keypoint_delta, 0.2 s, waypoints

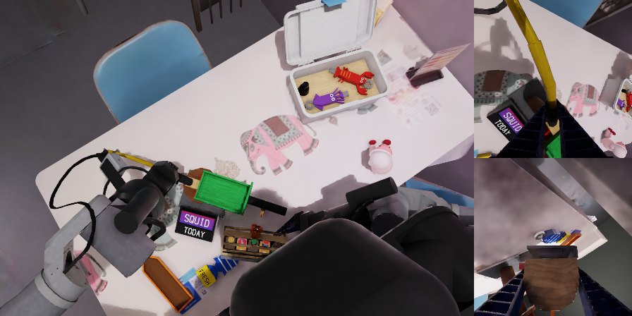R 99 908 -4, -70 66 -27, -9 -45 -89, 64. L -153 797 159, 9 84 54, 61 -48 63, 19. Camera 1014, 0 97 24, 100 0 0

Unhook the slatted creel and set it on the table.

R499508527498490449540509472 L500500500491508491509494509
